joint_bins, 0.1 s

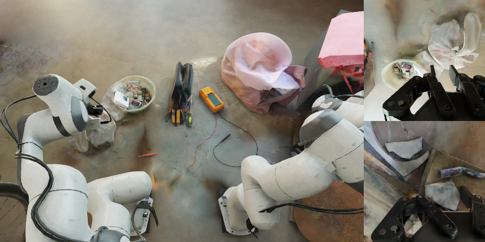R joints -89 9 35 -130 -10 137 38, 308 -691 142, -1 0 -100, 100 6 -1, 62. L joints 13 -53 13 -157 7 120 10, 315 407 335, 26 3 -97, -15 99 0, 31. Camera -120 32 1117, 46 -1 -89, -1 -100 1

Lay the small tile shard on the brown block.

128 128 128 128 128 128 128 65 128 128 128 128 128 128 128 89
